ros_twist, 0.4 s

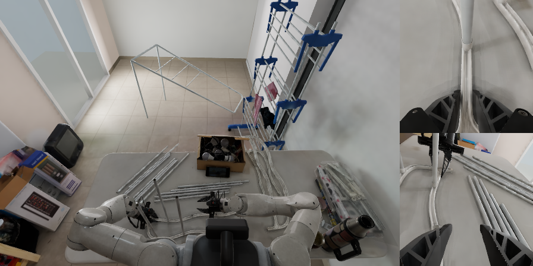R 328 83 92, 17 84 -52, 97 -5 24, 39. L 267 343 13, -2 -53 -85, -100 3 0, 14. Camera -107 80 1196, 68 1 -74, 3 -100 1

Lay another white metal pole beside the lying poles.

right_twist: {linear: {x: -0.246, y: 0.111, z: 0.149}, angular: {x: 1.03, y: 0.25, z: 0.00}}
right_gripper: {position: 0.040}
left_twist: {linear: {x: 0.000, y: 0.000, z: 0.000}, angular: {x: 0.00, y: 0.00, z: 0.00}}
left_gripper: {position: 0.000}
